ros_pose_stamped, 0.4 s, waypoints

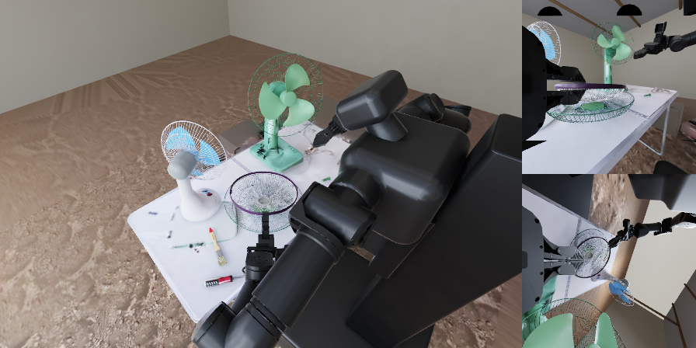R 306 -253 256, 29 86 -42, 93 -14 35, 0. L 288 108 126, 64 -75 -17, -11 13 -98, 17. Camera -74 558 945, 46 -53 -71, -76 -65 0
right_pose: {position: {x: 0.3063, y: -0.2535, z: 0.2560}, orientation: {x: -0.576, y: -0.616, z: -0.489, w: 0.222}}
right_gripper: {position: 0.0000}
left_pose: {position: {x: 0.2884, y: 0.1079, z: 0.1257}, orientation: {x: -0.265, y: 0.719, z: -0.602, w: 0.226}}
left_gripper: {position: 0.0165}

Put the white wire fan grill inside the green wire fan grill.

right_pose: {position: {x: 0.3065, y: -0.2536, z: 0.2559}, orientation: {x: -0.576, y: -0.617, z: -0.489, w: 0.222}}
left_pose: {position: {x: 0.2862, y: 0.1085, z: 0.1107}, orientation: {x: -0.268, y: 0.717, z: -0.602, w: 0.227}}
left_gripper: {position: 0.0023}
